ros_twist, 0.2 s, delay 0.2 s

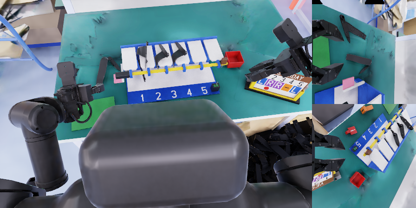R 457 -380 161, 37 35 -86, 71 -71 1, 28. L 502 236 71, 68 3 -73, 6 -100 1, 71. Camera 5 4 775, 50 -4 -87, -7 -100 0

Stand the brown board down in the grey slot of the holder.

right_twist: {linear: {x: 0.053, y: -0.132, z: 0.014}, angular: {x: -0.22, y: 0.33, z: 0.45}}
right_gripper: {position: 0.028}
left_twist: {linear: {x: 0.002, y: 0.004, z: -0.016}, angular: {x: -0.02, y: 0.20, z: 0.05}}
left_gripper: {position: 0.070}
